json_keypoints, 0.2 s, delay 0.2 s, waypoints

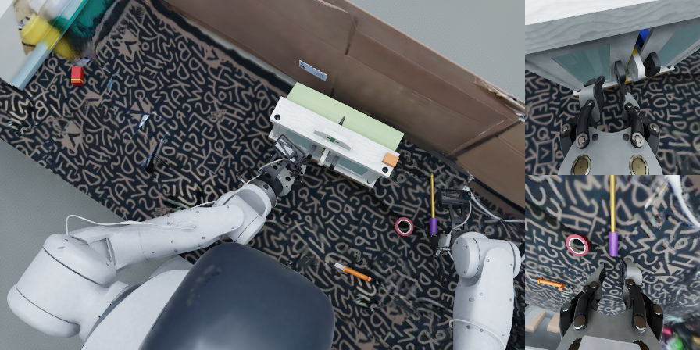R 458 -318 65, 19 12 -98, 49 -87 -1, 23. L 437 67 96, 85 -15 -51, -17 -99 1, 23. Camera 185 14 1272, 14 9 -99, 53 -85 0
{"right": {"points": [436.1, -331.8, 181.9, 447.7, -298.8, 65.1, 469.0, -336.4, 64.5]}, "left": {"points": [334.9, 84.9, 156.6, 433.3, 45.7, 96.3, 440.4, 88.1, 95.7]}}

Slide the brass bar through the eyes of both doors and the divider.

{"right": {"points": [440.8, -330.0, 183.2, 451.7, -297.2, 66.2, 473.8, -335.5, 65.8]}, "left": {"points": [335.1, 85.1, 156.7, 433.0, 45.0, 96.0, 440.5, 88.3, 95.4]}}
